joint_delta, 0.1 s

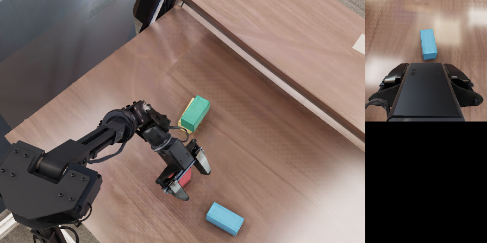R joints 25 5 39 -47 70 132, 248 -4 64, 10 -71 -70, -99 -16 2, 50. Camera 52 -195 829, 30 34 -89, 74 -67 0

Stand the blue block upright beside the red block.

R418439540506402399501
